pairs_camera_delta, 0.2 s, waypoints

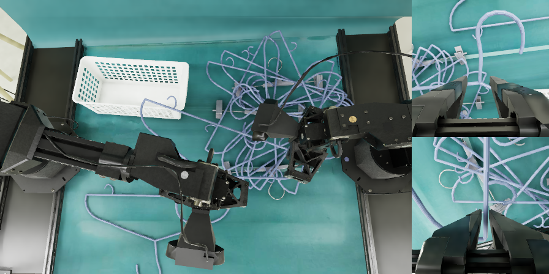R 205 35 621, 1 26 97, 35 -91 24, 3. L -3 110 555, 0 25 97, -99 -12 3, 23. Camera 799, -1 -26 -97

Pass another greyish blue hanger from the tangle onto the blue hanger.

R: grip=-3 | L: position x=+1 y=+3 z=+26 rotation rx=+0.0 ry=-0.2 rz=+0.0 grip=+1
